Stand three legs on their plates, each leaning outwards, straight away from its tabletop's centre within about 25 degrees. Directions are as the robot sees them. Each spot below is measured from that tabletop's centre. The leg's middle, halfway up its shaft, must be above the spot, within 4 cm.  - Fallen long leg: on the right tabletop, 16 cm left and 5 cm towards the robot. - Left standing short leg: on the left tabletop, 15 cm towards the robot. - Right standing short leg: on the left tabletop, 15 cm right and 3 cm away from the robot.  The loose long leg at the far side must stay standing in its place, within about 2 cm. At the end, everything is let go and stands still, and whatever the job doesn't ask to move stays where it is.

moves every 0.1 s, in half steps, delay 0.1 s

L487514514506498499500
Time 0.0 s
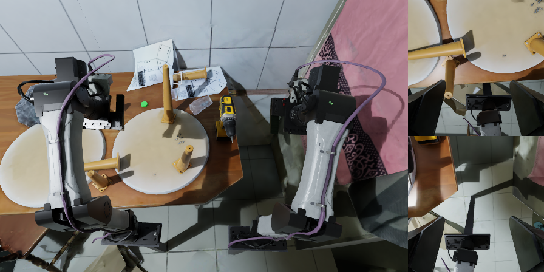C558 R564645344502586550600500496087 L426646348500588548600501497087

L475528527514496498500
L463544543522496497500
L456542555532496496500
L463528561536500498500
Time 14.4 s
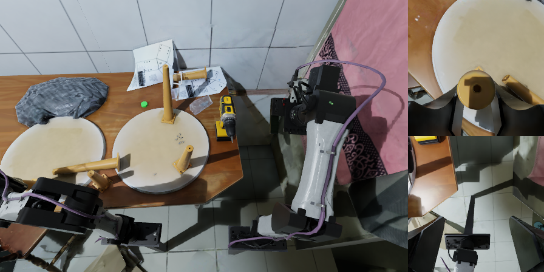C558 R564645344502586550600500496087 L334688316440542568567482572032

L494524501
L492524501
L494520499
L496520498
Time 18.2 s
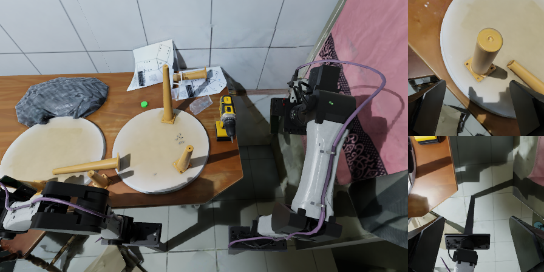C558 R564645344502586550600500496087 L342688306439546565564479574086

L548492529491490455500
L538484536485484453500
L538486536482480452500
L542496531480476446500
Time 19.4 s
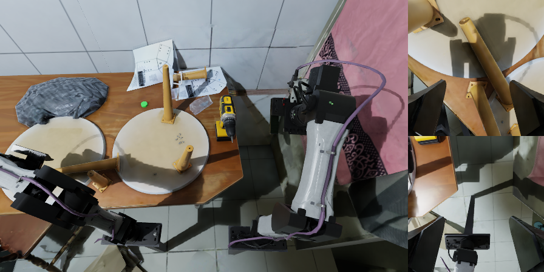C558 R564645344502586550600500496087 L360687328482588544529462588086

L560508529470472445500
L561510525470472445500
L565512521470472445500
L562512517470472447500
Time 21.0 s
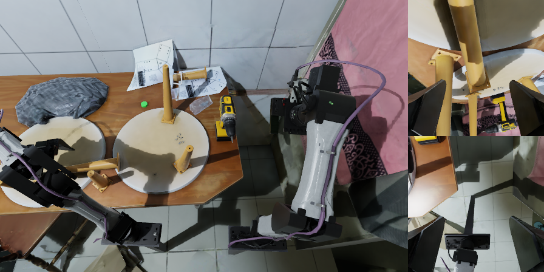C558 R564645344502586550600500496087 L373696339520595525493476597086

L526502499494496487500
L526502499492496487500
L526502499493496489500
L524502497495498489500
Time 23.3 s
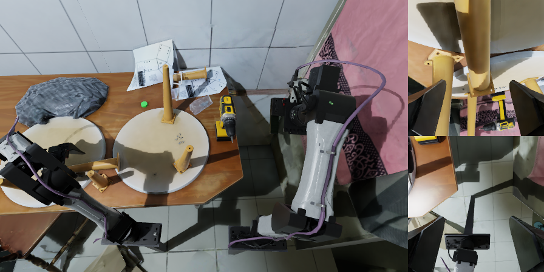C558 R564645344502586550600500496087 L380705339527594521491481598086

L487546514
L489540513
L489536513
L491536513
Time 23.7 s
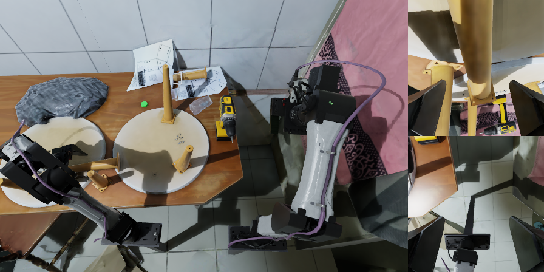C558 R564645344502586550600500496087 L380709340527594521491480598086

L491532511
L491532509
L491530509
L491528509
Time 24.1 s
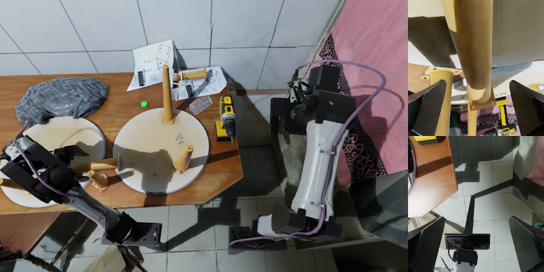C558 R564645344502586550600500496087 L380712341526594522491480598086

L493524507
L491520507
L493518507
L493518507
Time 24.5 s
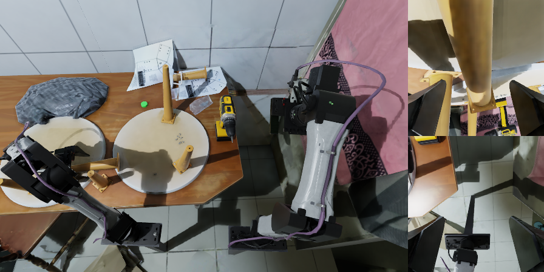C558 R564645344502586550600500496087 L380713341526594522491480598086

L493518507
L493514505
L496508502
L496504502
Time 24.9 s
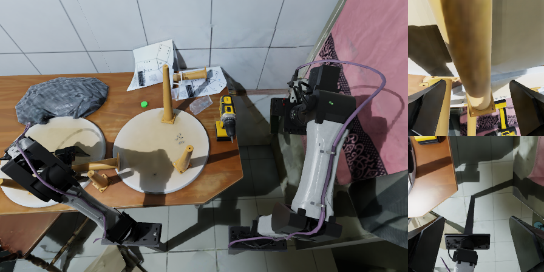C558 R564645344502586550600500496087 L379715342526594522491480597086

hold
hold
hold
L502500498498500500460
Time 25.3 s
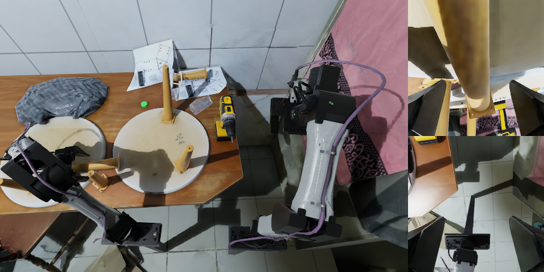C558 R564645344502586550600500496087 L379715342525594522491479597086

L502500498498500500460
L502500498498500500460
L500500498498500500460
L500500498498500500460
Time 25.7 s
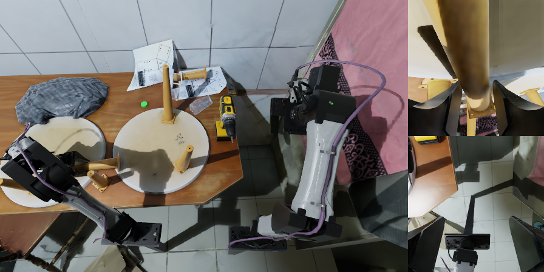C558 R564645344502586550600500496087 L379715342525594522491479597037

L500500498498500500464
L500500498500500500464
L500500498500500500464
L500486498
L500472498
L500450498
L500428498
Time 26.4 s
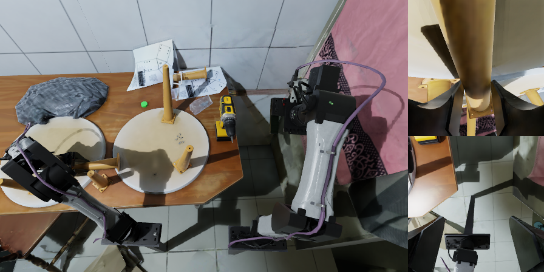C558 R564645344502586550600500496087 L379714342526594522491480597037

L500422500
L502426498
L506440495
L506448495
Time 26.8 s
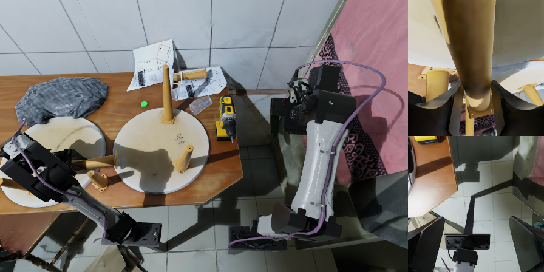C558 R564645344502586550600500496087 L378710342527594521490481598037

L502452498
L500454498503500506490
L498460500503500506490
L500476498
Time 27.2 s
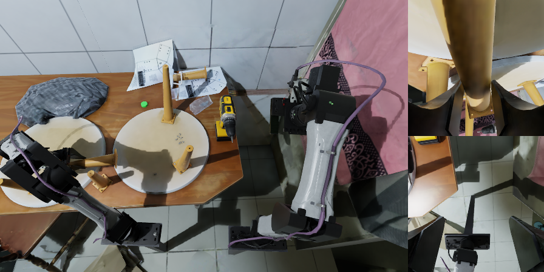C558 R564645344502586550600500496087 L379704342525594523491479597037

L502494498
L502506498
L500506500
L498506500
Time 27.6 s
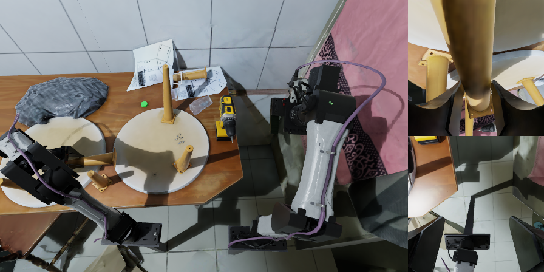C558 R564645344502586550600500496087 L379703341525594522491480597037

L498506500
L498506500
L498506500
L498506500
L498506500
L498506500
L503490506499500506490
L505476511496502515490
L512462519495504527490
L515446524494504537490
L517436528496502549490
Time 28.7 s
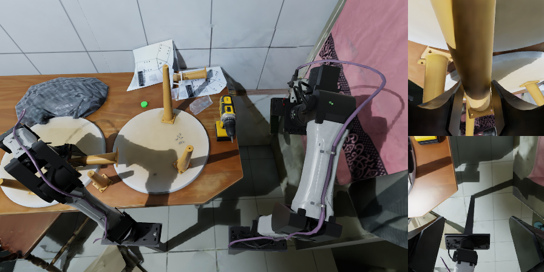C558 R564645344502586550600500496087 L382701344519597517496484599037

L518438530496500555490
L522450530494498557490
L522460530492496557490
L522464530495492559490
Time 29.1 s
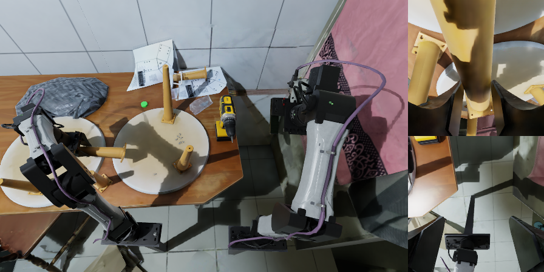C558 R564645344502586550600500496087 L391690351493599513506488599037

L520464532497492563490
L520462530501490564490
L518458532506490566490
L515460528508490566490
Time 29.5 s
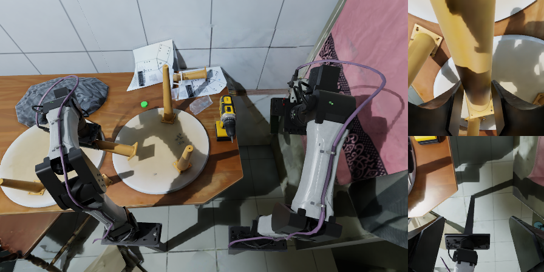C558 R564645344502586550600500496087 L401686356468594509512494599037

L513462527508490568490
L508466521508490568490
L508468517508490568490
L504470514510492567490
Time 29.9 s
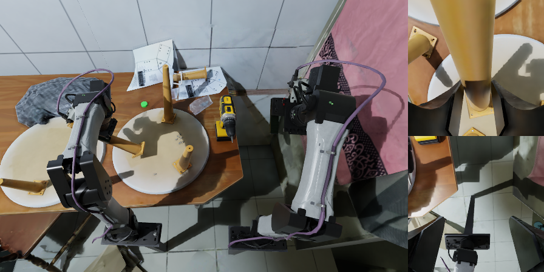C558 R564645344502586550600500496087 L409683360447584511515497599037

L501472508508494570490
L501478506506496568490
L499482506506498566490
L488488503504496554490
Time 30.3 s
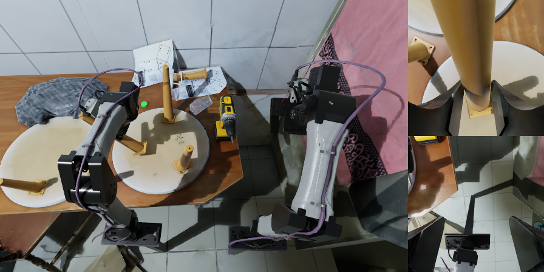C558 R564645344502586550600500496087 L416680363426565516520498598037

L480500498503496542490
L473504497504496534490
L476510499503498530490
L483510506505500526490
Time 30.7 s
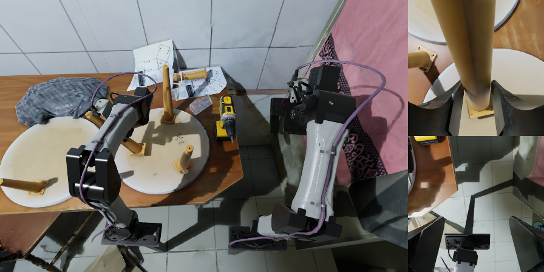C558 R564645344502586550600500496087 L416682361420558515519501598037

L485510512506500521490
L483512512508498519490
L483512512508498517490
L483510510508498515490
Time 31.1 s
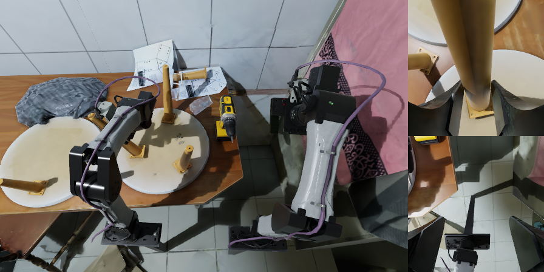C558 R564645344502586550600500496087 L416684361419556515519501598037

L483504512508498515490
L483500512508500515490
L483498512506500515490
L483498510506500515490
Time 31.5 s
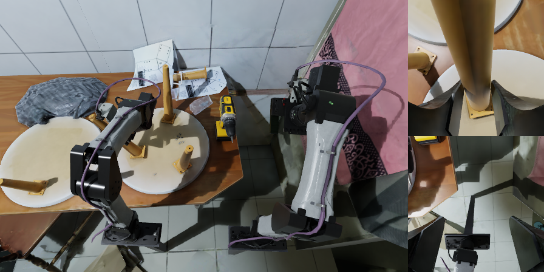C558 R564645344502586550600500496087 L416685361419556515519500598037

L483496508506500515490
L483496508506500515490
L485496508504500514490
L489494507503500510490
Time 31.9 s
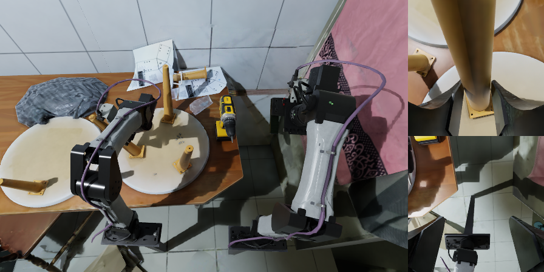C558 R564645344502586550600500496087 L415685362416552516519499598037

L493496505501500508490
L496498500
hold
hold
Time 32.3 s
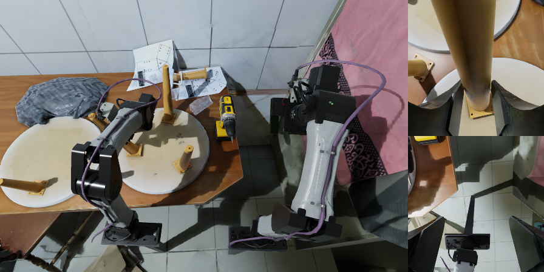C558 R564645344502586550600500496087 L414685363415550517518499598037

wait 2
L502508498
L502514498
L502514498
L502514502
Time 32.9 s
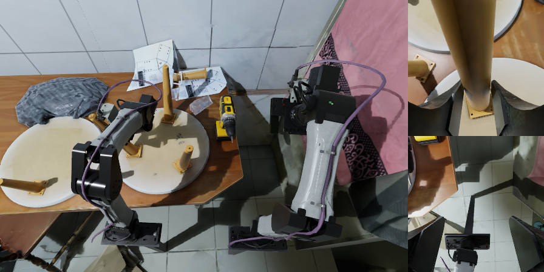C558 R564645344502586550600500496087 L414686362415549516518501598037

L502512504
L502512504
L502512502
L502512502
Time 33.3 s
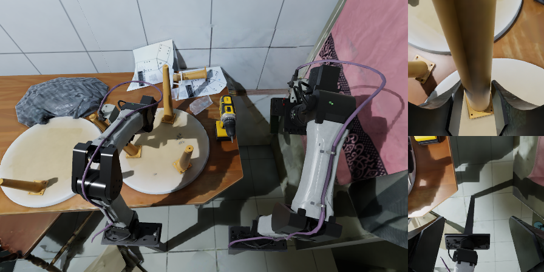C558 R564645344502586550600500496087 L414686362414548516519500598037

L502512502
L502512502
L502512502501500494490
L502512502501500494490
L504512500
L506512499499500494490
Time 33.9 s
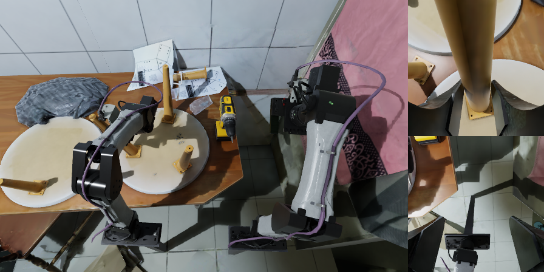C558 R564645344502586550600500496087 L413686362413547517519500598037

L506512499499500492490
L506512497499500492490
L508512499499500492490
L508512499499500492490
L508512499499500492490
L508512499499500492490
L508512499497500492540
L508512499497500492540
L506510499497500494540
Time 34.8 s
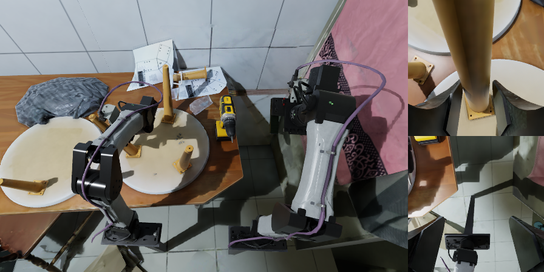C558 R564645344502586550600500496087 L414688363415550517519499598075

L500498500500500498514
L498490500500500502510
L496490498500500504505
L496490498
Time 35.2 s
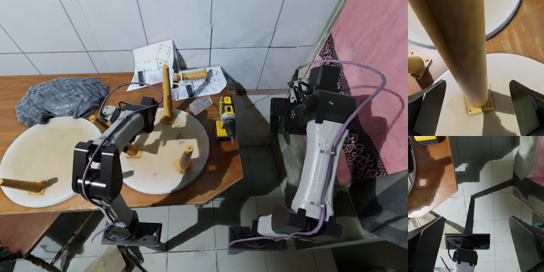C558 R564645344502586550600500496087 L415689363416551517519499598086

L496490498
L496490498
L518478496
L537466492502500502500
L560444481507496493500
L573434467513494486500
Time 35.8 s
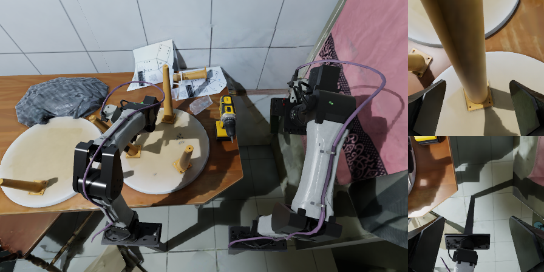C558 R564645344502586550600500496087 L419685363416551519520497598086

L546436444509486471500
L517442424503482457500
L490440415502480447500
L478440414502482443500
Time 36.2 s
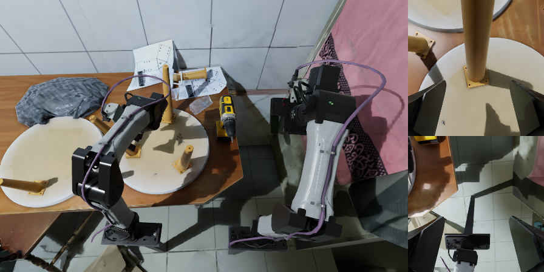C558 R564645344502586550600500496087 L424676356424563517513489599086

L476450418501490439500
L481460422497498440500
L483466425499502438500
L484466429503506437500
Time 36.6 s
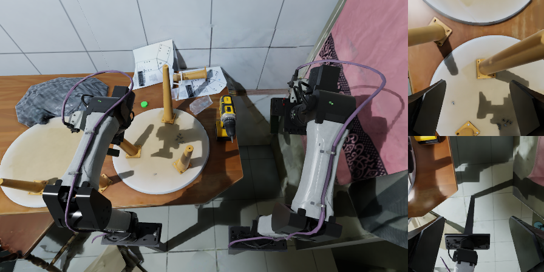C558 R564645344502586550600500496087 L416668344441580512498484599086

L480472434507506437500
L481472440511506438500
L481482444517506440500
L482488450521506441500
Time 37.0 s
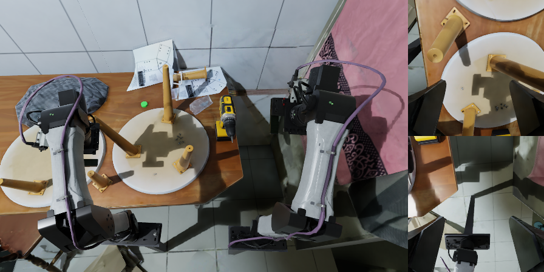C558 R564645344502586550600500496087 L405666332464593510484483597086

L485498453526506443500
L487508459528506442500
L494524468530510442500
L495542474531512440500
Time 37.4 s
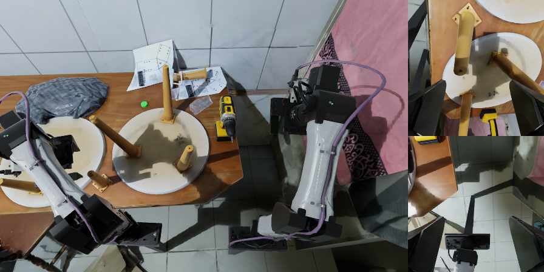C558 R564645344502586550600500496087 L396667321486598516469480593086

L501552488532514442500
L504544498532514448500
L509532509531514458500
L514524517528512467500
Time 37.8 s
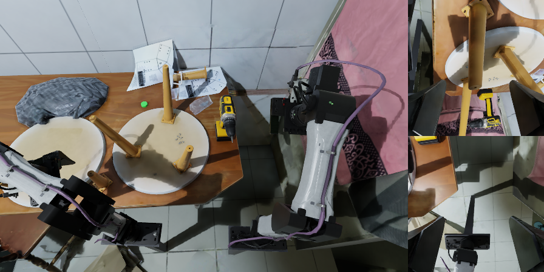C558 R564645344502586550600500496087 L393677316512596524464482592086

L520520520523508473500
L520518520519506476500
L516514520518502480500
L512512519516500482500
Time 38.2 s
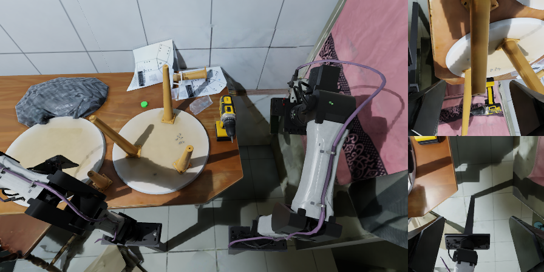C558 R564645344502586550600500496087 L394681316523594527465482592086

L510512519516500484500
L506512519514500484500
L506514519514498484500
L506508517515498486500
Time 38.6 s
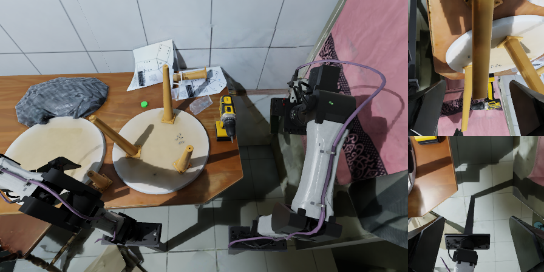C558 R564645344502586550600500496087 L395684316529592527464484592086

L506502517515498490500
L504498518515498494500
L504496518513498494500
L506496515513498494500
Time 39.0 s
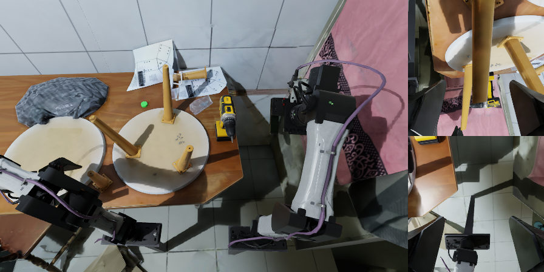C558 R564645344502586550600500496087 L395684317530591528464484592086

L506496515513498492500
L506496513511498495500
L503496512507500495500
L503498508
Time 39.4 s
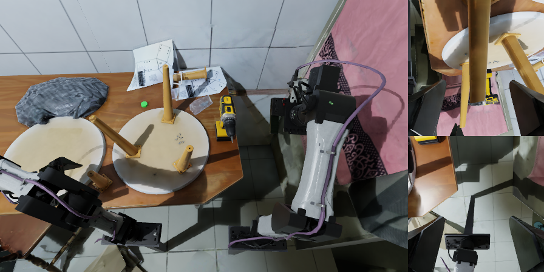C558 R564645344502586550600500496087 L396684318532589532463481591086

L500498504
hold
hold
hold
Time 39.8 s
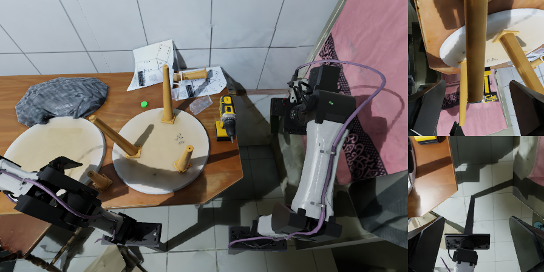C558 R564645344502586550600500496087 L396684318533588533463480591086

L511526509
L518546516
L518548516
L510542521
L503536522503496508500
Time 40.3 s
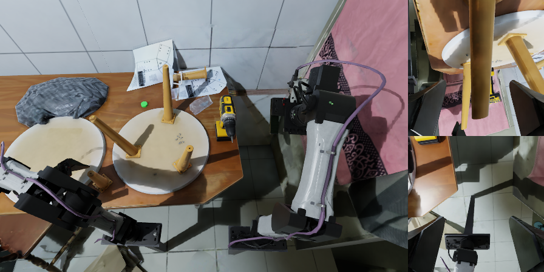C558 R564645344502586550600500496087 L399692320535588532464481592086

L506536521503496506500
L504530520503496506500
L502522518501496506500
L502518516501496506500
